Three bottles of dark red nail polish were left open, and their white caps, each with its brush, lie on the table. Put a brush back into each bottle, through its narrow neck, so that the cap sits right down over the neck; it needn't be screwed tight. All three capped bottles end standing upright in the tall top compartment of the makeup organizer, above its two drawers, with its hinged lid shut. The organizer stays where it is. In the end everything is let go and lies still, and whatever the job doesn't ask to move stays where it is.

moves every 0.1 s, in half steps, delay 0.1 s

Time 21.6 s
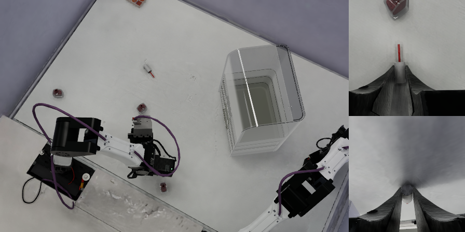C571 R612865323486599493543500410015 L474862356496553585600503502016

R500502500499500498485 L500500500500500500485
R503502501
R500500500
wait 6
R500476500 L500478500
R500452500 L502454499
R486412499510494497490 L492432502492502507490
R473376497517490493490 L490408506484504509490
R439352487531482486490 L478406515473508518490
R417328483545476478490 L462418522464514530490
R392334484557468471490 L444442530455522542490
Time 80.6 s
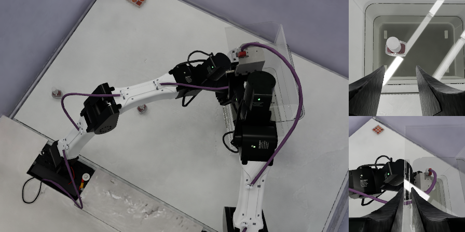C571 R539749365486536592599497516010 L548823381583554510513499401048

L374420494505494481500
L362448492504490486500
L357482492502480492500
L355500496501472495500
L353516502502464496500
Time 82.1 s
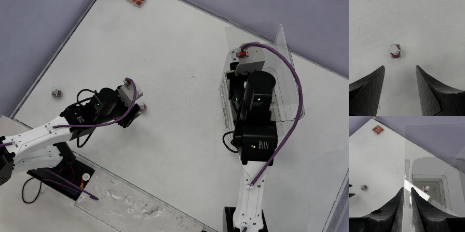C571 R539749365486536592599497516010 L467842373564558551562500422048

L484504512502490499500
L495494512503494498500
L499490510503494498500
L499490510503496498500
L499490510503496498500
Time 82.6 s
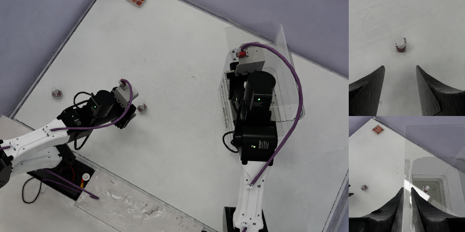C571 R539749365486536592599497516010 L465843374562558553564500423048

L501490509
L502492508
L503492505
L503492505
L502494503
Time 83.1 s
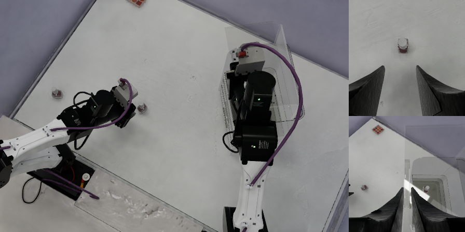C571 R539749365486536592599497516010 L465843374562557554565501424048

L503494501
L503496501
L503496501
L503496501
L502496499
L502496499
L502496499
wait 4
L517522509
L530544520500504500500
L530548520
L527560519
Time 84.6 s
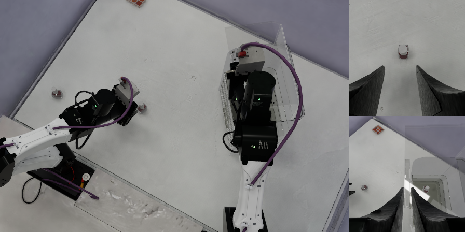C571 R539749365486536592599497516010 L469845377562557554565501424048

L521558513
L522548515502504496500
L514546508
L509540504
L508536502
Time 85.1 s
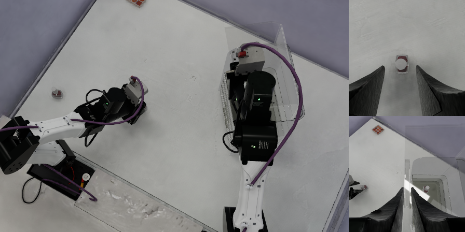C571 R539749365486536592599497516010 L474852381563555555565501424048

L505538501
L501542497498504504500
L498540497498504504500
L498538497498504504500
L497542495496504505500
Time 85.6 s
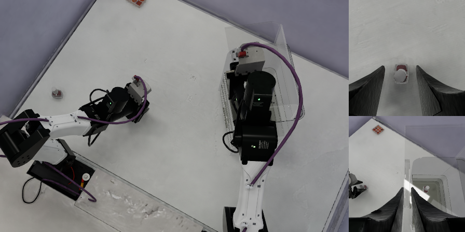C571 R539749365486536592599497516010 L476854383563554555565500424048

L493538492496504505500
L491532492496504505500
L490526490498504504500
L487526489498504504500
L486528487497504506500
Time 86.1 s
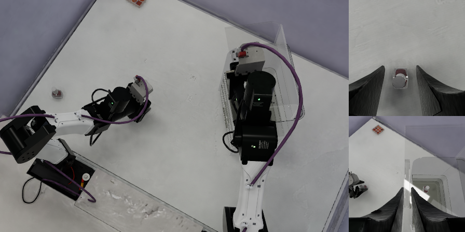C571 R539749365486536592599497516010 L477855384564554555565500424048

L486530487495504507500
L484530488495504507500
L489520493496502505500
L494510494
L502500499
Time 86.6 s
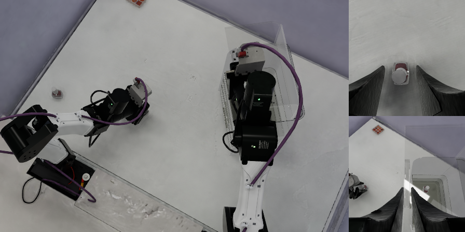C571 R539749365486536592599497516010 L475859382563557553564500423048

hold
hold
L502498499502500499460
L502498499502500499460
L500498500500500500465
L500500500500500500478
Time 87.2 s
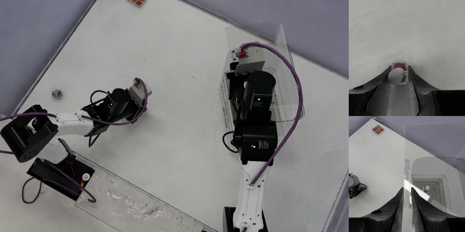C571 R539749365486536592599497516010 L475859382563557553564500423024

L500500500500500500477
L500500500500500500477
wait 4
L502476499
L503454501
L530422496500508500490
L563394498502516499490
L601382490502528499490
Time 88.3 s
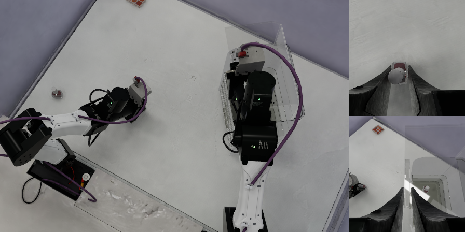C571 R539749365486536592599497516010 L481849382566555551561500421024

L618394476501536502490
L622414464497540506490
L626428458494540510490
L628426454495542507490
L632418452496542505490
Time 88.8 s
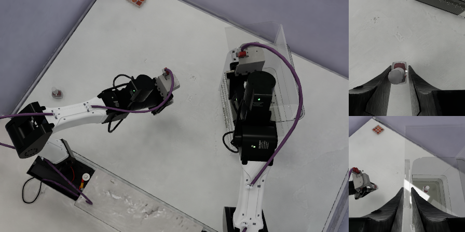C571 R539749365486536592599497516010 L507831378577555534540501408024

L632414452498542501490
L630414453500542496490
L623424457500536493490
L615432464500532488490
L611446475500524488490
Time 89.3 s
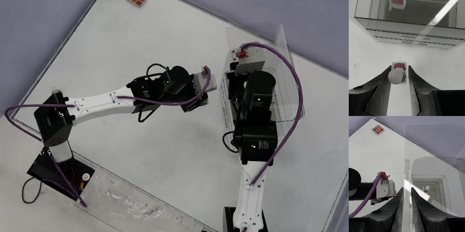C571 R539749365486536592599497516010 L534817371585550516519500402024

L609454485500518488490
L605468495500512493490
L601478499500508496490
L591492501500504500490
L581504500499502503490
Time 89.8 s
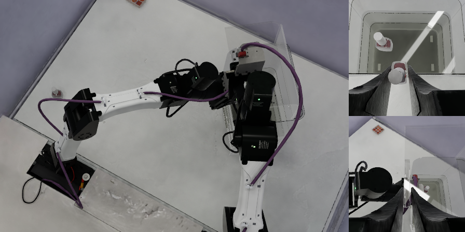C571 R539749365486536592599497516010 L555815372588546511513500401024

L564518500498502508490
L551528501498500513490
L533538502499498514490
L522542501499498514490
L512540500499498514490
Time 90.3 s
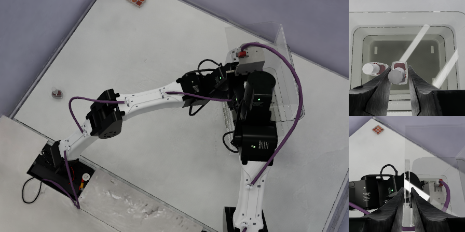C571 R539749365486536592599497516010 L564824372585552510512499401024

L510532501500498512490
L507520500501498506490
L504512500502498503490
hold
hold
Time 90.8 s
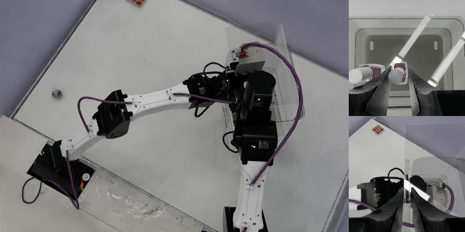C571 R539749365486536592599497516010 L565830373582556509512499401024

hold
hold
L502500499501500502515
L502500499501500502515
L500500500501500502514
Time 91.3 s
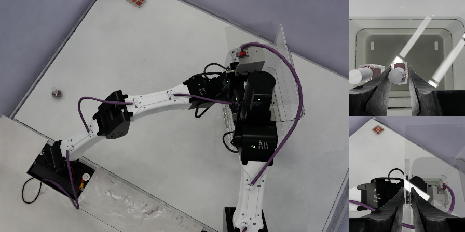C571 R539749365486536592599497516010 L566830372582556510512500401036

hold
L498492501
L498490501
L500490500
L491482501500500496500
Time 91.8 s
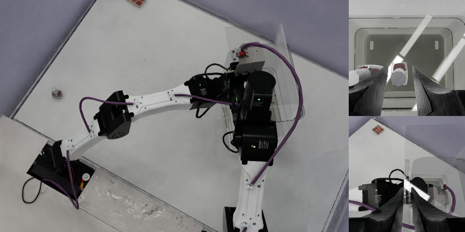C571 R539749365486536592599497516010 L566831372581557510512500401038

L483468498500500493500
L468448497500500488500
L455424494501500481500
L440392493504500475500
L425378490503500473500
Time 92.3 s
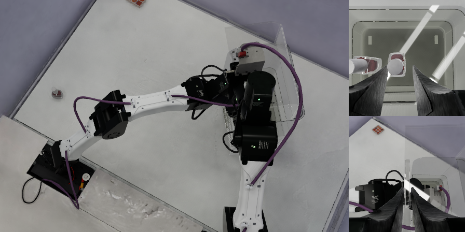C571 R539749365486536592599497516010 L558827370582557510512501401038

L404386493503500473500
L386404499500500477500
L364438509498494485524
L353458518497488490524
L346480529494480494518
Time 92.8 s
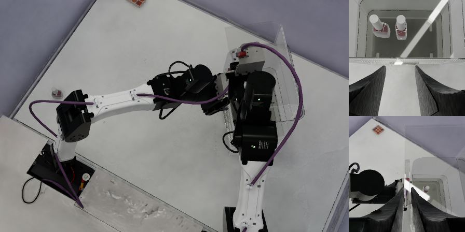C571 R539749365486536592599497516010 L537815370585551514516500401061

L341494536492472498500
L339506545490466499500
L336516548488460500500
L331526547488456503500
L327536544487454505500
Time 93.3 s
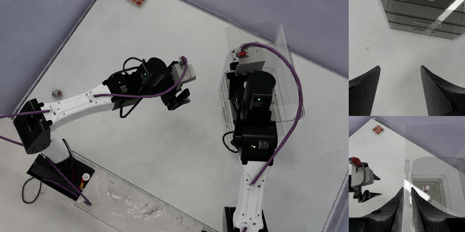C571 R539749365486536592599497516010 L502814380579552532538498408062

L326544538487454505500
L323552533486454508500
L323558526486452508500
L324560523486452508500
L326566515485450506500
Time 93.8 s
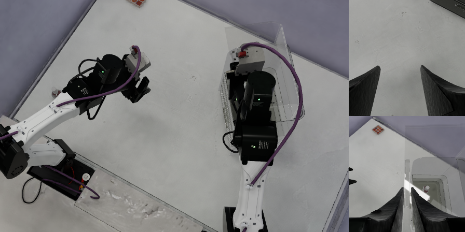C571 R539749365486536592599497516010 L468819389565555553565496424062

L326570510485450506500
L329576499485450506500
L334576492485450506500
L337578486488450507500
L341578481488450507500
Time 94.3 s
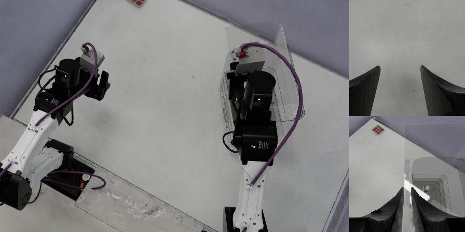C571 R539749365486536592599497516010 L436826392540558571588497453062

L343584475488450507500
L350586471487450505500
L371586468489458504500
L391580468490464503500
L427566473494478501500
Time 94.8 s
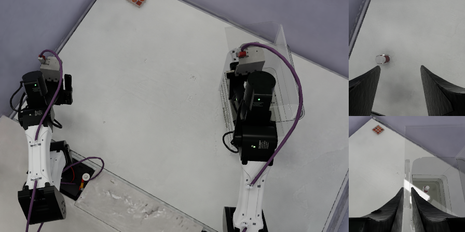C571 R539749365486536592599497516010 L404838388506562578600501492062

L451554482497486499500
L480536493
L497524499
L507518500502506496500
L507518500501504495500
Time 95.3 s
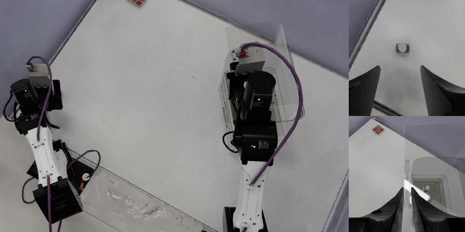C571 R539749365486536592599497516010 L397842386499563578600502499062

L506520499
L506520499
L506518499
L504510500
hold
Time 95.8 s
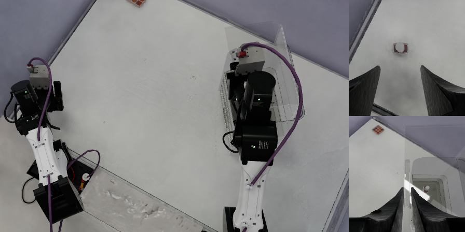C571 R539749365486536592599497516010 L398844386501563578600500498062

hold
hold
hold
hold
L497526515
L495544528
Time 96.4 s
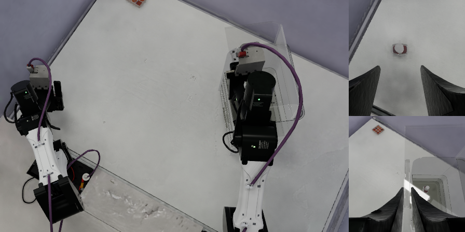C571 R539749365486536592599497516010 L398844386502562578600500498062

L493556536498502501500
L493538536
L491516540510498506500
L491506540511498507500
L490504536511496507500
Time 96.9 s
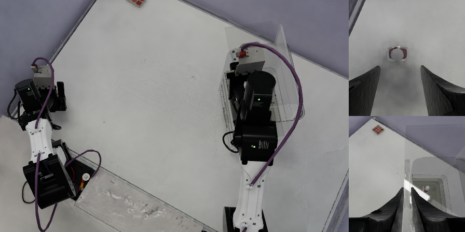C571 R539749365486536592599497516010 L398856390505566575600498496062

L492508530507496505500
L492508523507494505500
L493506520506496503500
L494502522506496503500
L494504522505496504500
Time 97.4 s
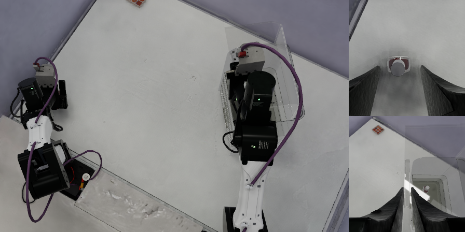C571 R539749365486536592599497516010 L397859394504565576600498496062

L497504518504496502500
L495502512504496502500
L495496507504496502500
L495494507504496502500
L496494505
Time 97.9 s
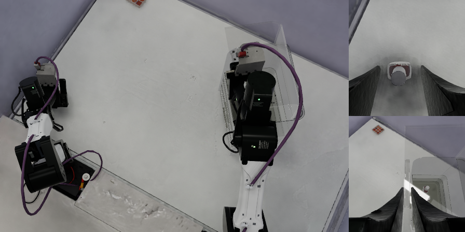C571 R539749365486536592599497516010 L397860395504564577600499496062

L498496504
hold
hold
L498498501501498502460
L497498499500498500460
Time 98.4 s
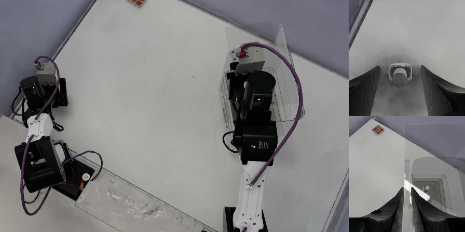C571 R539749365486536592599497516010 L397860396502564577600500497051

L500498500500500500460
L500498500500500500467
L500498500500500500467
L500498500500500500467
hold
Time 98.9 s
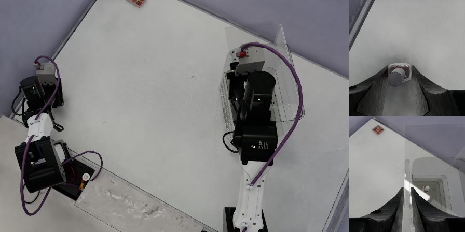C571 R539749365486536592599497516010 L397860396502563577600500498034

hold
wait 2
L503478501
L503454501
L536430507500514500490
L567412517503524501490
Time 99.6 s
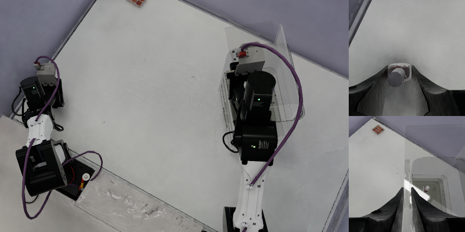C571 R539749365486536592599497516010 L398856395503564577600500497034

L614420510500540500490
L638438499495544499490
L650450487493548500490
L651452485494546501490
L649448481496544500490
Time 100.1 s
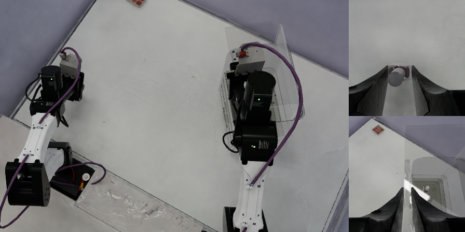C571 R539749365486536592599497516010 L426844396530563572592500462034

L648444480498544501490
L647444475498542501490
L648444472500540500490
L650444469500540500490
L650444469502538499490
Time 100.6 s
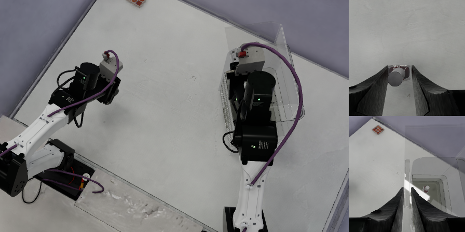C571 R539749365486536592599497516010 L458835388553564555573500431034

L650444464502538499490
L652444459503536498490
L653446453503536498490
L656450449503536498490
L655452448502536496490
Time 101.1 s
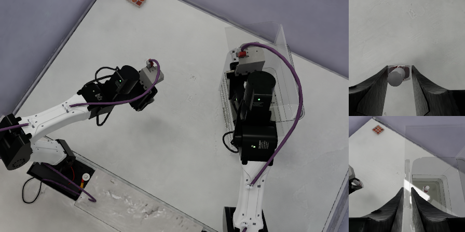C571 R539749365486536592599497516010 L489827377567564537548500412034

L653454444502536496490
L653452442504534491490
L656450438506536487490
L652448440509534479490
L654440443508534470490
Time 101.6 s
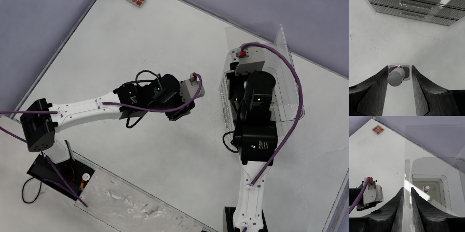C571 R539749365486536592599497516010 L519821364575562521527499404034

L650438460508528465490
L651432473510524464490
L645442490510516469490
L637452502509512476490
L622472508505508485490
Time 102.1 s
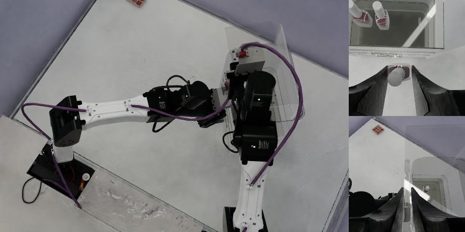C571 R539749365486536592599497516010 L547816359585551512515499401034

L611486512505506493490
L588510509502504503490
L569530504501504513490
L545548502500504521490
L528560500500504523490
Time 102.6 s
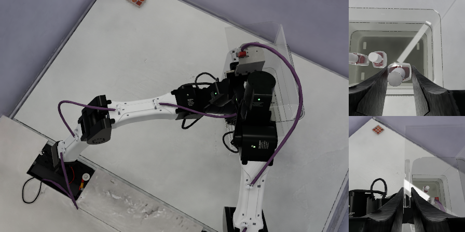C571 R539749365486536592599497516010 L563818360585552511513499401034

L513562502501502525490
L508556502501502522490
L505542501503502517490
L504534502503502512490
L504518502504502507490
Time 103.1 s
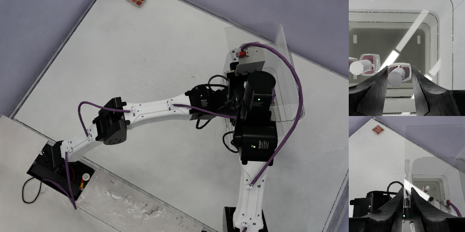C571 R539749365487536592599497516010 L564829360577563509513498401034

L506504503
L507496505
L509492504506502499490
L509492504506502499490
L509492504505502497490
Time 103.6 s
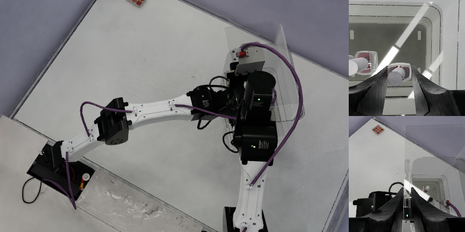C571 R539749365487536592599497516010 L564830360576564509513499401034

L506498503
L504502502
L504502502
L504502502
hold
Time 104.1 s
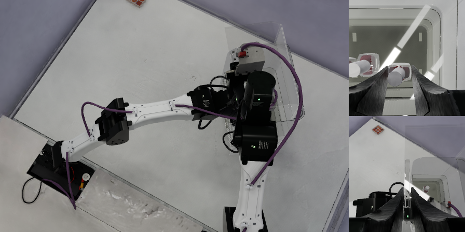C571 R539749365487536592599497516010 L564830360576564509512500401034

L503498501
L503494501
L503494501
L503496501
hold
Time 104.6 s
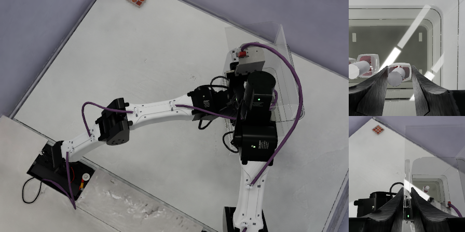C571 R539749365487536592599497516010 L564830360576564509512500401034

hold
hold
hold
L500498500500500500515
L500498500500500500515
L498500501500500500514
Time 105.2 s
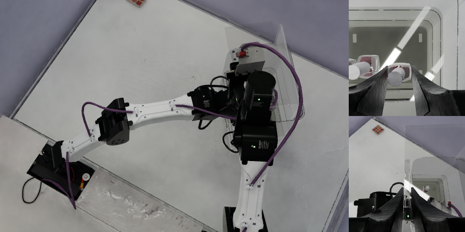C571 R539749365487536592599497516010 L565830360577564509512500401047

hold
hold
hold
hold
L490488499501500497500
L483476498501500490500
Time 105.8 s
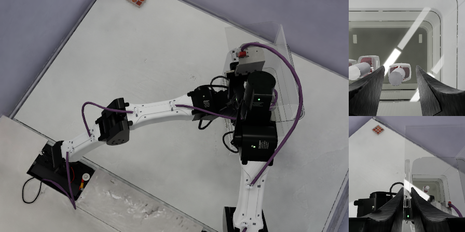C571 R539749365487536592599497516010 L565830360577563509512500401048

L466454497502500483500
L453418495503500473500
L435388491504500467500
L425386490503502466500
L405400495504500470500
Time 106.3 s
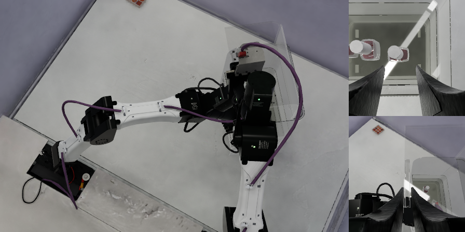C571 R539749365486536592599497516010 L555823358582556511512501401048

L388416502502498476500
L367440521500494484500
L356456535498490492500
L349474555496482498500
L344488567495478503500
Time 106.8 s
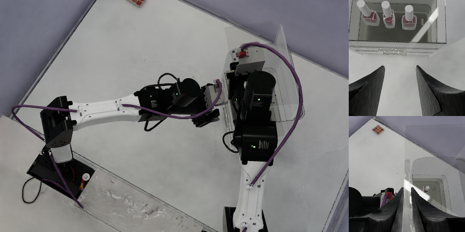C571 R539749365486536592599497516010 L527811365586548519521501402048

L339506570493476508500
L334518568491474512500
L330528561490474515500
L329534555490474515500
L326540550490474515500
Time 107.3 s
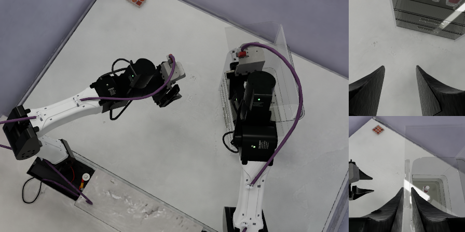C571 R539749365486536592599497516010 L495809382578550537543500410048

L326542543490474515500
L327546537490474515500
L329548532489474513500
L347548519488476511500
L366550508486480512500
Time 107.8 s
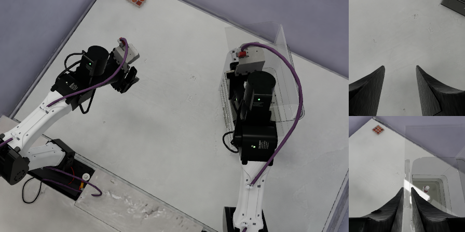C571 R539749365486536592599497516010 L461812394564553556565501424048

L404544493487488510500
L430542487486494508500
L464538482487502505500
L485534478489506504500
L496530477489508502500
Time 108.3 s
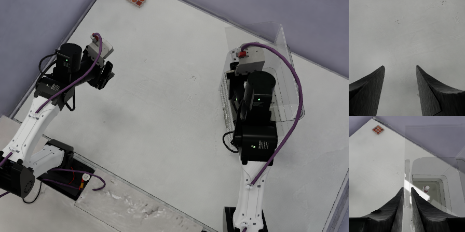C571 R539749365486536592599497516010 L450814396558555560570502429048

L499530478489508502500
L500528479489506502500
L498526480489504502500
L497522483490504503500
L498514489494502501500
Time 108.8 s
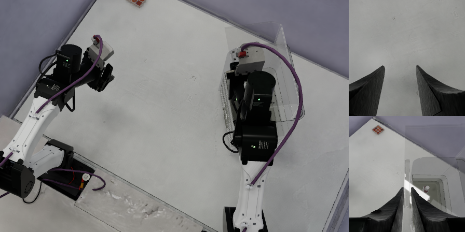C571 R539749365486536592599497516010 L450817394559558556569500427048

L499506494
hold
hold
hold
hold
